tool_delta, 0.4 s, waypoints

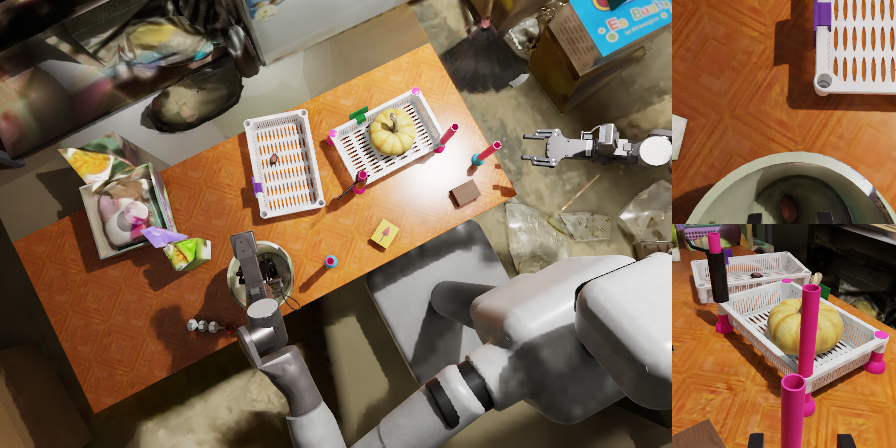R 465 1093 288, -96 26 12, 13 0 99, 43. L -189 1091 13, -20 85 48, 96 8 26, 32. Camera 1258, 0 100 9, 100 0 0

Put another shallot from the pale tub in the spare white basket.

R500500500500500500501 L463496491504483463501
